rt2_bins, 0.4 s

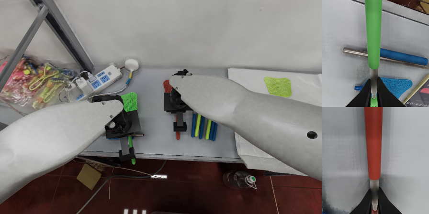R 638 119 13, 14 1 -99, -6 100 0, 8. L 531 292 56, 14 5 -99, -30 96 0, 8. Base. Head 0 58. Camera 373 154 572, 43 5 -90, 6 -100 -2

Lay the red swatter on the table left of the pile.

0 122 130 148 129 130 129 255 128 128 128 128 128 128 255 128 128 128 128 128
